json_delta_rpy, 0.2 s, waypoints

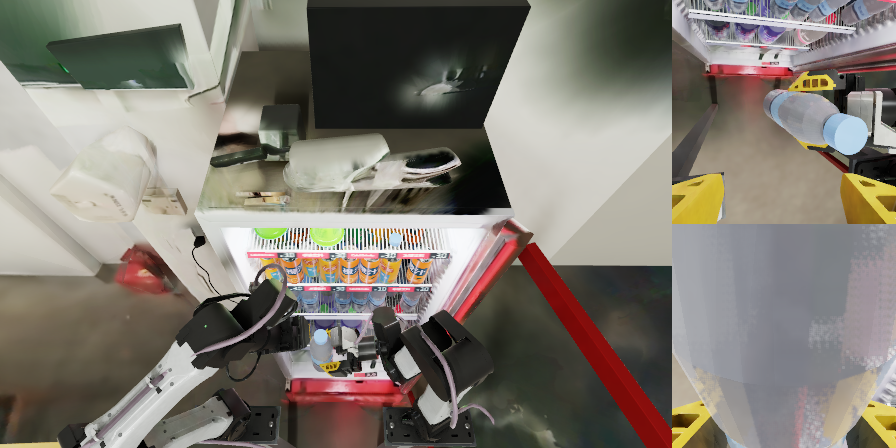R 153 19 519, -4 97 -26, 100 5 0, 54. L 142 91 697, 29 -27 -92, 3 -96 29, 59. Camera -99 -22 1448, 57 1 -82, 1 -100 -1

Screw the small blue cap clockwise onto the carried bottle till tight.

{"right": {"position": {"x": 0.1, "y": 0.0, "z": 0.1}, "rotation": {"roll": 0.0, "pitch": -0.1, "yaw": 0.0}, "grip": 0.14}, "left": {"position": {"x": 6.2, "y": -9.5, "z": -0.5}, "rotation": {"roll": 2.7, "pitch": 5.3, "yaw": 14.6}, "grip": 0.62}}
